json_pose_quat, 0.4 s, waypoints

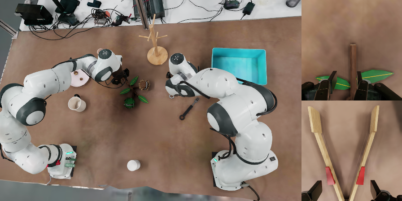R 499 -237 44, 4 -1 -100, -38 -92 0, 89. L 509 135 59, -2 -1 -100, 67 -74 -1, 41. Camera 31 -244 1247, 27 15 -95, 4 -99 -14
{"right": {"position": [0.499, -0.237, 0.044], "rotation": [0.002, 0.981, -0.195, 0.021], "gripper": 0.089}, "left": {"position": [0.509, 0.135, 0.059], "rotation": [0.000, 0.934, 0.358, -0.013], "gripper": 0.041}}

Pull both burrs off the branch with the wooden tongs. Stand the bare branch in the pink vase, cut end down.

{"right": {"position": [0.507, -0.236, 0.044], "rotation": [0.006, 0.979, -0.200, 0.030]}, "left": {"position": [0.518, 0.131, 0.059], "rotation": [0.000, 0.932, 0.363, 0.001], "gripper": 0.040}}
